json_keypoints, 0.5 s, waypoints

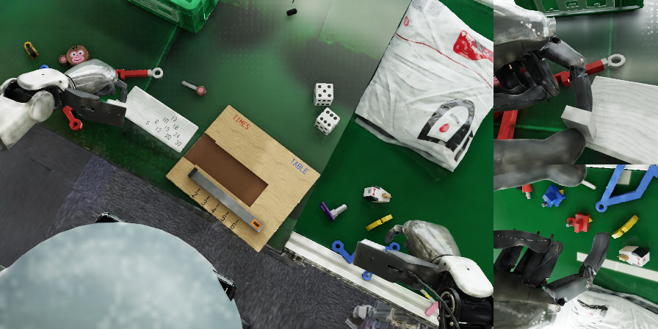R 365 -287 144, -26 17 -95, 90 40 -17, 43, tips 95 93 104, 39 151 136, 15 103 70, -4 109 76, -20 104 68. L 401 367 66, -5 -39 -92, -99 11 1, 9, tips 90 -113 94, 40 -129 128, 15 -102 70, -3 -112 70, -17 -107 70. Camera 141 -94 1157, 24 13 -96, 47 -88 0
{"right": {"points": [395.6, -308.3, 257.9, 336.4, -300.1, 149.2, 393.4, -274.6, 138.5], "thumb": [94.8, 93.1, 103.9], "index": [39.5, 151.4, 135.9], "middle": [14.8, 103.2, 69.7], "ring": [-3.6, 108.7, 76.2], "little": [-19.6, 104.4, 68.1]}, "left": {"points": [406.9, 414.3, 175.9, 386.8, 368.6, 65.8, 415.5, 365.5, 65.7], "thumb": [90.4, -113.0, 94.3], "index": [39.7, -129.4, 128.0], "middle": [15.2, -101.6, 70.0], "ring": [-2.6, -112.0, 70.2], "little": [-17.0, -107.0, 70.0]}}

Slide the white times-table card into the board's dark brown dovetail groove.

{"right": {"points": [395.4, -308.2, 257.9, 337.2, -299.4, 149.0, 392.2, -274.8, 138.7], "thumb": [94.9, 92.9, 103.9], "index": [39.5, 151.6, 135.9]}, "left": {"points": [426.5, 403.2, 168.1, 407.4, 358.9, 57.7, 427.1, 355.3, 57.6], "thumb": [90.3, -113.0, 94.2], "index": [39.7, -129.2, 127.9]}}
